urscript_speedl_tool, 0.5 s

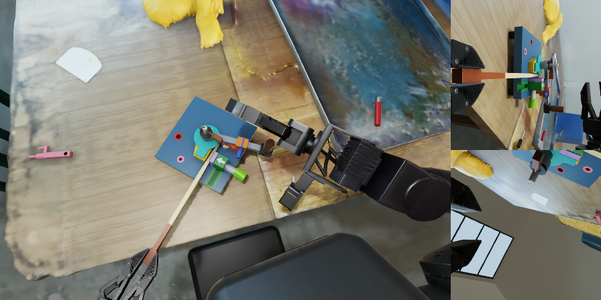R 21 455 244, -84 10 54, -32 -89 -33, 38. L -181 641 -57, 48 26 84, 87 -1 -49, 19. Camera 709, 0 95 32, 100 0 0

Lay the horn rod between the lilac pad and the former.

speedl(in_tool([0.000, 0.000, 0.000, 0.00, 0.00, 0.00]), a=5) # right
rq_move(158) # right
speedl(in_tool([0.011, 0.000, 0.043, 0.00, -0.01, 0.00]), a=5) # left
rq_move(255) # left
